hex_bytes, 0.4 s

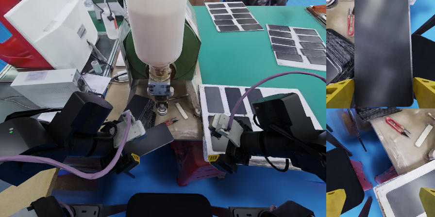R 158 413 141, -52 81 29, 44 -4 90, 90. L -97 406 129, 50 84 21, 43 -4 -90, 71. Camera 561, -1 84 54, 100 1 0

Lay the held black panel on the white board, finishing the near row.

91D78A82D97B7E16490A68D588790B6F881F9A0515
